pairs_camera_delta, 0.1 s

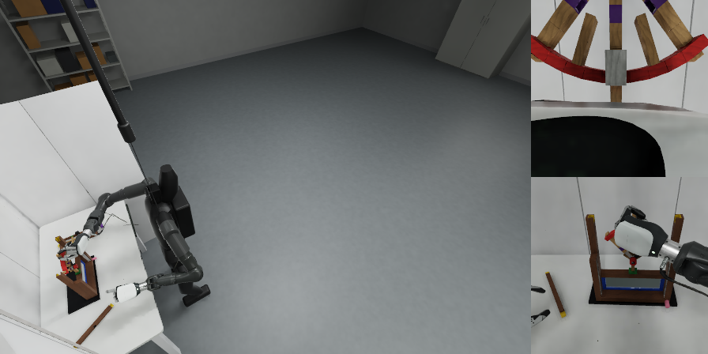R -1159 440 1458, -85 47 -26, 52 61 -59, 21, tips -58 132 172, -53 176 166, -41 122 106, -58 127 97, -85 124 93. L -879 647 1494, -88 19 43, -45 -5 -89, 47, tips -5 118 188, -5 186 181, 5 124 115, 24 130 113, 45 130 116. Camera 1692, 0 -70 -72

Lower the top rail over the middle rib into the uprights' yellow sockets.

R: position x=+9 y=-5 z=+6 rotation rx=+0.6 ry=+0.0 rz=+0.4 grip=+7 thumb thumb_x=+0 thumb_y=+0 thumb_z=+0 index index_x=+0 index_y=+0 index_z=+0 | L: position x=+0 y=+0 z=+0 rotation rx=+0.1 ry=+0.0 rz=+0.0 grip=+3 thumb thumb_x=+0 thumb_y=+1 thumb_z=+0 index index_x=+0 index_y=-1 index_z=+0
